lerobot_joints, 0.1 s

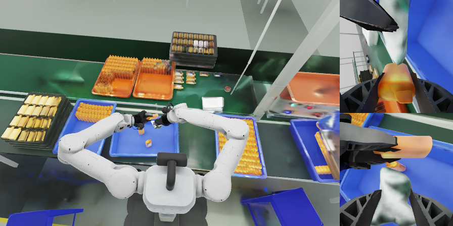R joints 12 -61 -18 -97 149 33 -22, 430 109 195, 12 62 -78, 49 -72 -50, 41. L joints 149 24 -123 -106 7 -20 2, 482 145 191, 50 -71 -50, -28 41 -87, 40. Camera -189 10 1273, 55 1 -83, 5 -100 2
{"right_j1.pos": 11.6, "right_j2.pos": -61.3, "right_j3.pos": -18.0, "right_j4.pos": -97.2, "right_j5.pos": 148.7, "right_j6.pos": 33.3, "right_j7.pos": -22.4, "right_grip.pos": 50, "left_j1.pos": 149.1, "left_j2.pos": 23.8, "left_j3.pos": -123.4, "left_j4.pos": -105.6, "left_j5.pos": 6.6, "left_j6.pos": -19.9, "left_j7.pos": 1.9, "left_grip.pos": 49}

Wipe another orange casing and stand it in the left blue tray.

{"right_j1.pos": 11.8, "right_j2.pos": -61.4, "right_j3.pos": -18.3, "right_j4.pos": -96.8, "right_j5.pos": 148.6, "right_j6.pos": 33.6, "right_j7.pos": -21.9, "right_grip.pos": 0, "left_j1.pos": 149.1, "left_j2.pos": 23.7, "left_j3.pos": -123.4, "left_j4.pos": -105.7, "left_j5.pos": 6.6, "left_j6.pos": -19.9, "left_j7.pos": 1.9, "left_grip.pos": 0}
